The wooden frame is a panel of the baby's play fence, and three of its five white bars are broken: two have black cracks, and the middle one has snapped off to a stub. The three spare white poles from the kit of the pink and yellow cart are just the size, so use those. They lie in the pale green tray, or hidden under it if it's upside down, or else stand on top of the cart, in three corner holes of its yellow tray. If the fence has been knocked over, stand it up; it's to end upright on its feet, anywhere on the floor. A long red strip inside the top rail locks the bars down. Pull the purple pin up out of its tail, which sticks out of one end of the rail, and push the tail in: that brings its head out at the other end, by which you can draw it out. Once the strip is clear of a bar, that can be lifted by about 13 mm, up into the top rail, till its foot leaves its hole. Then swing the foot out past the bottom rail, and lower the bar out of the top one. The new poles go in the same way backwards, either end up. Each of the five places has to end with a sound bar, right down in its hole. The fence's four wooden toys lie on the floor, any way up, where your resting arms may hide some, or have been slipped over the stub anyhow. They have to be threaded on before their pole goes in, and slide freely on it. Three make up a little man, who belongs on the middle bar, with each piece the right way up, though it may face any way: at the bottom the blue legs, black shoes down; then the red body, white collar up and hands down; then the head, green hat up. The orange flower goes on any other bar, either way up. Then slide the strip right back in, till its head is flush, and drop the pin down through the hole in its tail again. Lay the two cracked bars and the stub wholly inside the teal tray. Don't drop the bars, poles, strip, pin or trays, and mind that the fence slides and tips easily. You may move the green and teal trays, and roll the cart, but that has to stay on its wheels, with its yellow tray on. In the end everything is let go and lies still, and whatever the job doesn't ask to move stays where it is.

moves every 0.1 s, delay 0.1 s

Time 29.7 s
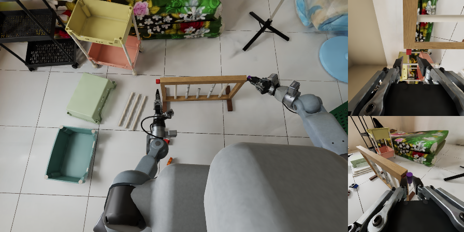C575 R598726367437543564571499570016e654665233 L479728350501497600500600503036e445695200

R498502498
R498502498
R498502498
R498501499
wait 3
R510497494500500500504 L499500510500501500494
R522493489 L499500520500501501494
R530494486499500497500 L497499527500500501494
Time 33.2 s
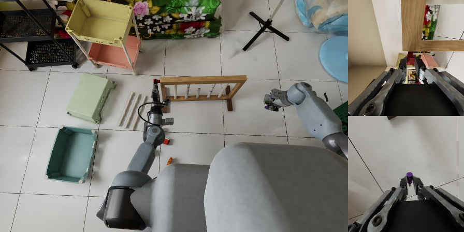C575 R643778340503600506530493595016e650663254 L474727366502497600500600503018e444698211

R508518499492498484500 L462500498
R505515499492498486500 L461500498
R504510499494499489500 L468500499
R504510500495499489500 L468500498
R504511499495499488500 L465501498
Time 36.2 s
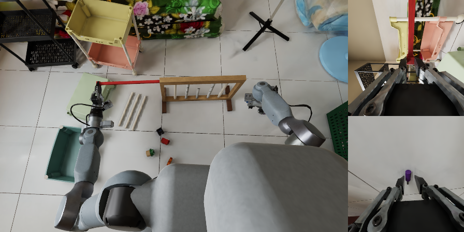C575 R646799340541590489523502597029e623679274 L400728363503497600500600503018e417681212

R499502498 L494498500
R500501498 L495498500
R501501498 L496499500
R500501498 L497499500
R500501498 L498499500
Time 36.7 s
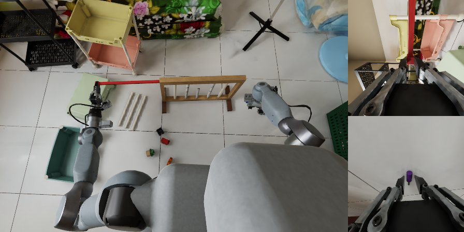C575 R646799339541590488523502597029e623679274 L398728363502497600500600503018e416681212

R501501498 L498499500
R501501498 L498499500
R501501498 L498499500
R501501498 L498499500
R500501498
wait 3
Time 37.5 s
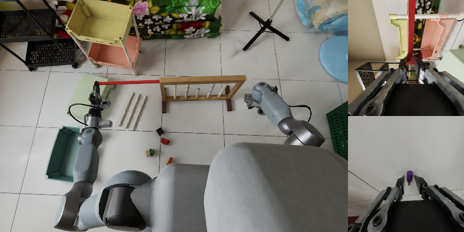C575 R646799339541590488523502597029e623679274 L398728363502497600499600503018e416681212

hold
R501490499 L500502501
R501479499 L500503501
R500474502 L501503500500500500517
R497475503 L501502500500500500517
R497484504 L502501500500500500514
R499493504 L502501500
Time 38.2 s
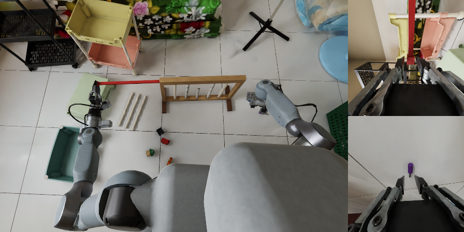C575 R646790338541590487523503597029e630676271 L397728363501497600499600503032e416681212

R499499501 L502501500
L502502500
L503502487
L503501474
L506503468499501498500
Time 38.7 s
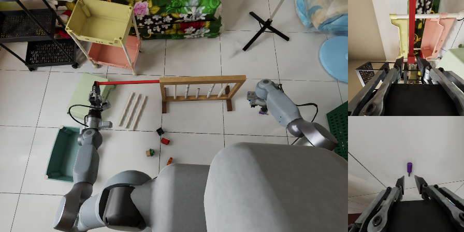C575 R646790338541590488523503597029e631675270 L398728361501497600499600503034e417681210

L509503470499501496500
L520504479500502492500
Re498504497 L529507486500502489500
Re497505497 L536507491499503487500
R496502499 L538508492499503485500
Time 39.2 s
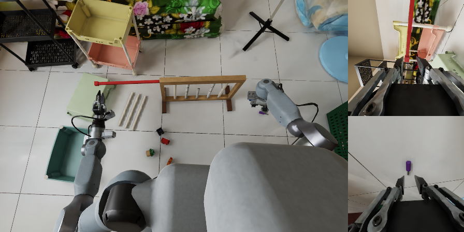C575 R647789339542590488523502597029e630676270 L405730350503497600511599502034e419678201

R495502499 L532506494499503487500
R497502499 L533507494499502488500
R497502499 L536506495499502487500
R497502499 L537507495498503487500
R497502499 L535506497498502488500
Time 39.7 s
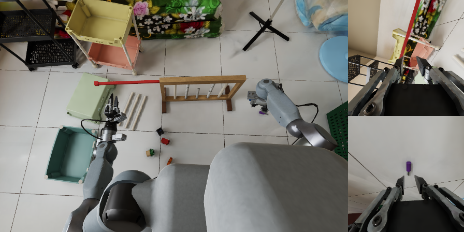C575 R647789339541590488523502597029e630676270 L422734347506499600534594499034e424681197

R497502499 L536505497498502487500
R498501500 L537506497498502487500e507504497
L536504499498502488500
L539506500498502488500
L538505501498501488500
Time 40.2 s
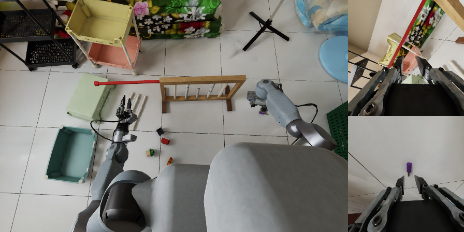C575 R646789339541590488523502597029e630677270 L439738345509502600553584494034e428683195

L538505501498501487500
Re498505496 L538505502497501487500
Re498505496 L539505503497501487500
R499502498 L538505504498501488500
R501501498 L538507504498501488500
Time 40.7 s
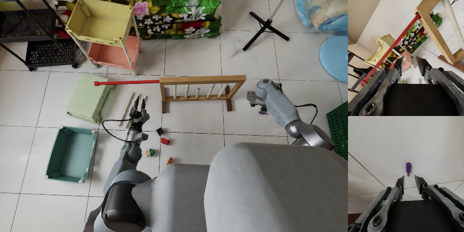C575 R646789339541590488523502597029e629678269 L457742346510505599571570489034e435687195

L538508504497500487500
L538509504497500487500
L538509504498500488500
L537509504498500488500
L524506502498501492500e503505508
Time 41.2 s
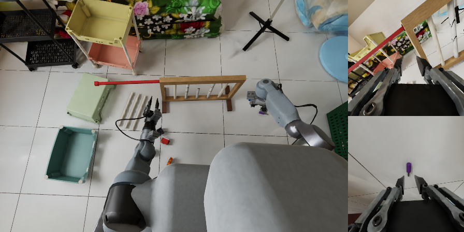C575 R646789339541590488523502597029e629678269 L475746347511507599584553486034e445693197

L524506503499501492500e501505510
L529509505498500490500
L539512504498500488500
L525507503499500493500
L523509503499500492500e501505513
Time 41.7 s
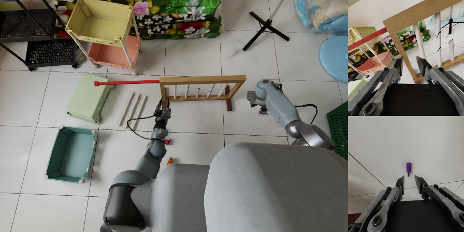C575 R646789339541590488523502597029e629678269 L489751349513509599592537485034e450697200

L528511504498500489500e501507517
Re498504497 L539514504498501489500
Re498504497 L524508503499500493500
R496501500 L523509503499500492500e503506514
R496501501 L524511504499500491500e502506518
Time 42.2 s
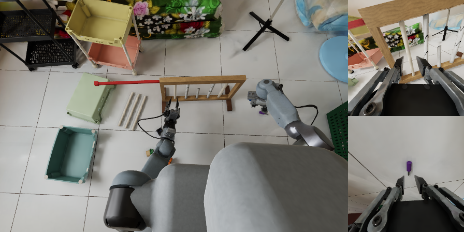C575 R647789338541590488523502597030e629679268 L502756350513510599596521485034e454700206

R497500501 L530511503499501492500
R497500501 L523509502499500493500
R497500501 L515506502499500495500e498503513
R497500502 L512505502499500496500e493502515
R497500502 L512503502500500497500
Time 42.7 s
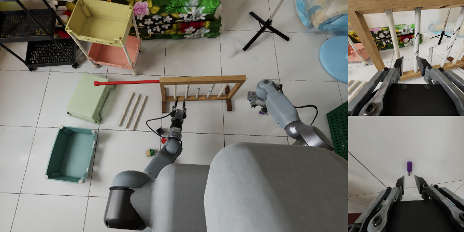C575 R647789338541590488523503597030e629679268 L512761351514511598598509485034e456702212

R498500502 L513503501500500496500
R498500502 L510504501500500497500e497502512
R498500502 L508503502500500497500e493501514
R498500502 L509502502
R498500502 L509502501500501498500
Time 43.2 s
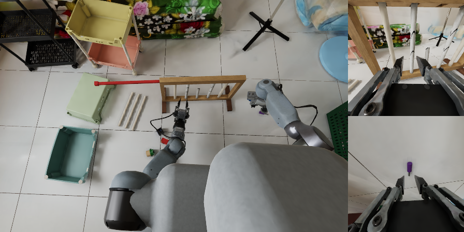C575 R646789338541590488523503597030e629679268 L516762352514510598599503485034e455703218

L508502501500500497500
L505501501e496501509
Re498503497 L503500500e494500508
Re498503497
R499501498
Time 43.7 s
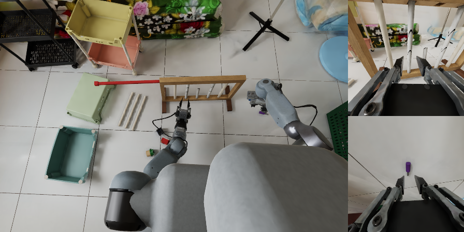C575 R646789339542590489523502597030e628679268 L518763352515510598599501485034e455704220

R500501497
R500501498
R500501498
R500501498
R500501498
R500501498
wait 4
L502502509
L504503518
